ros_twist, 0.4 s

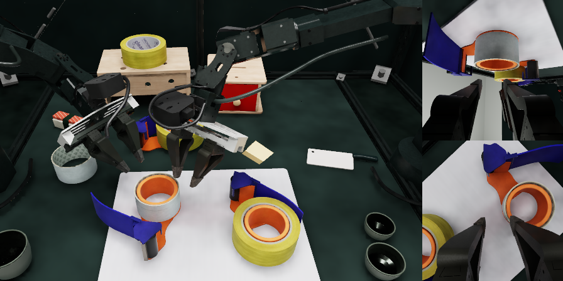R -97 38 106, -43 33 -84, 64 77 -2, 32. L -52 137 100, -51 -62 -60, 78 -62 -2, 29. Camera -502 23 510, 77 -5 -63, -5 -100 2

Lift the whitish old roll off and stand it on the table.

right_twist: {linear: {x: -0.003, y: 0.028, z: -0.032}, angular: {x: 0.04, y: 0.02, z: 0.07}}
right_gripper: {position: 0.032}
left_twist: {linear: {x: 0.011, y: 0.003, z: -0.029}, angular: {x: 0.00, y: -0.03, z: 0.03}}
left_gripper: {position: 0.030}
